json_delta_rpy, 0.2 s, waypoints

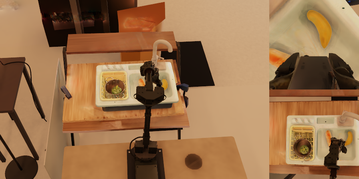R 335 -66 55, 10 -22 -97, -69 -72 9, 55. Camera -623 79 1166, 64 -3 -76, -5 -100 0

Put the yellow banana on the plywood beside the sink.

{"arm": {"position": {"x": 12.3, "y": -24.1, "z": -11.8}, "rotation": {"roll": 6.8, "pitch": -0.3, "yaw": -12.6}, "grip": 0.99}}
